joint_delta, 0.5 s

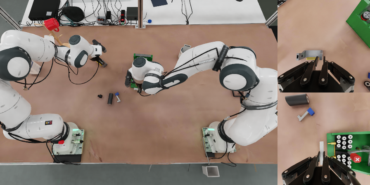R joints 29 38 32 -107 -26 136 -6, 315 14 54, -3 -1 -100, 99 -14 -3, 15. L joints 5 21 -24 -135 11 167 17, 536 324 80, 19 -17 -97, -67 -74 0, 24. Camera -88 20 1054, 35 1 -94, 0 -100 -1

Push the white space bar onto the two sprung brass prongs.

R515530483526474504497485 L504495497496500498498500
